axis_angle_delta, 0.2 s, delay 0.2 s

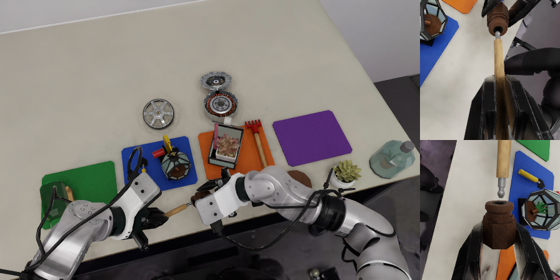R 277 30 73, 23 70 -67, 85 19 49, 30. L 239 121 117, 13 -63 -77, -86 -46 23, 9. Camera 68 60 712, 47 -10 -88, -20 -98 0

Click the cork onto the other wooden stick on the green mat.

right position: -0.1 0.6 0.3; rotation: -0.70 -0.04 -0.71 0.7; gripper: 0.0
left position: 0.0 0.0 0.0; gripper: 0.0
